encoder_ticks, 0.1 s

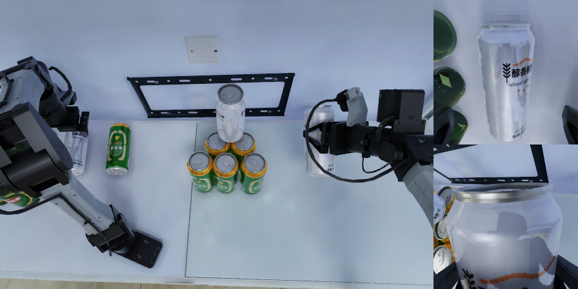R joints 20 97 84 -39 -31 0, 383 -76 218, 32 67 -67, 60 -69 -40, 67. L joints 50 103 82 -65 -9 22, 203 592 107, -8 16 -98, 47 -87 -18, 98. Camera -1 3 787, 42 21 -88, 37 -93 -5
2276,3149,3005,1608,1693,2048,67,2614,3222,2982,1310,1943,2298,98

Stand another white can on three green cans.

2309,3094,2939,1821,1593,2056,25,2614,3222,2982,1310,1943,2298,98
